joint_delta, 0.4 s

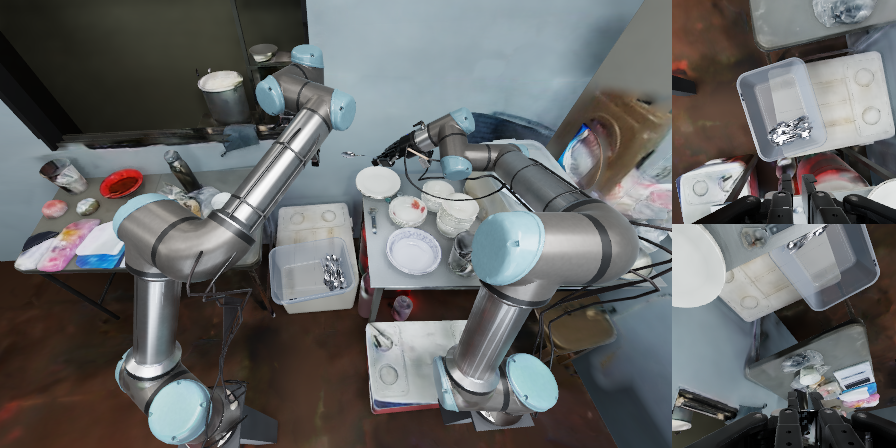R joints 84 -73 90 -127 -44 -58, 686 -139 326, 31 69 -66, -89 45 6, 12. L joints 52 -58 41 -72 -90 62, 630 70 387, -1 0 -100, 98 -17 -1, 12. Camera -97 50 971, 62 -3 -78, -7 -100 -1

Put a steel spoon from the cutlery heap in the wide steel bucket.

R354461478575420566488 L500500501499500500501
